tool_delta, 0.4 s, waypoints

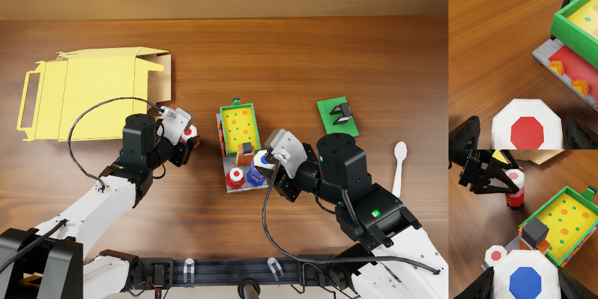R 90 601 169, -64 61 47, 59 1 80, 44. L -94 704 274, 46 62 64, 82 -2 -58, 63. Camera 791, 0 95 31, 100 0 0

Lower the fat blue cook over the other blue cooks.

R490499507500500500489 L500500500500500500501
